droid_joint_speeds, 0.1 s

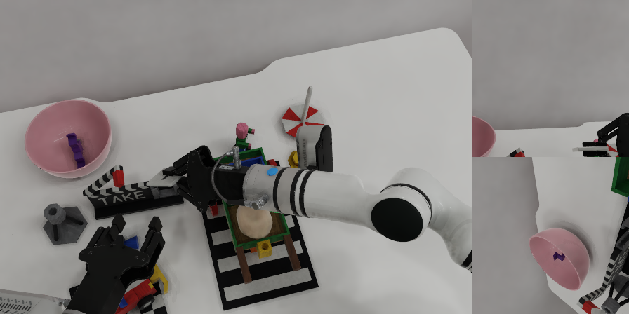R joints 26 117 -121 -78 58 23 94, 422 83 178, 52 74 -43, -69 7 -72, 4. L joints 23 -91 130 115 27 -3 -67, 338 140 224, 81 -47 -34, -40 -88 26, 46. Camera 111 68 804, 45 -11 -89, -25 -97 0

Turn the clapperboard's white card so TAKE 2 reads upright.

[0.11, -0.02, -0.02, 0.00, -0.24, 0.00, 0.61, 1.00, 0.00, 0.00, 0.00, 0.00, 0.00, 0.00, 0.00, 0.22]
